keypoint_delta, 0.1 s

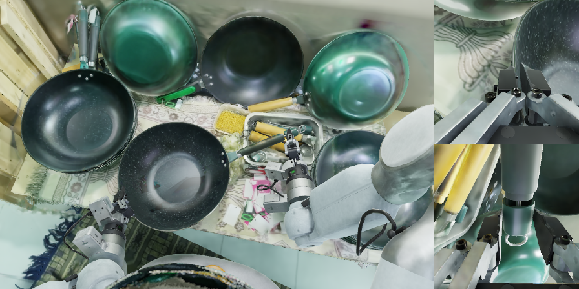R 214 810 376, 5 38 92, -35 -86 37, 29. L -275 859 228, -11 54 83, 91 -29 30, 6. Camera 939, 0 92 39, 100 0 0

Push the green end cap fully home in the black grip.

R496501498493484507505515493 L500500500495502498505498502
